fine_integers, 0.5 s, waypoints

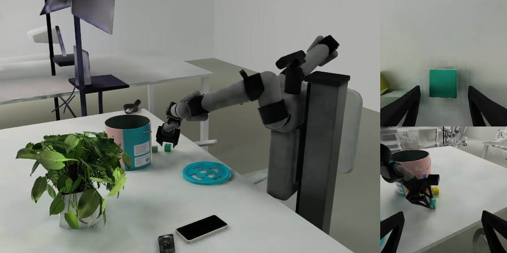R 402 -224 254, 78 61 -15, 62 -79 -1, 89. L 582 -1 37, 34 -38 -86, -86 -49 -13, 52. Camera -660 1527 845, 55 -76 -34, -81 -59 0
40202,-22412,25427,-19855,-6825,-17068,8858,58190,-84,3666,24707,-15019,7543,5247

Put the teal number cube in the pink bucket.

40191,-22395,25403,-19867,-6823,-17044,8916,58978,-956,1966,24716,-15086,7801,2336
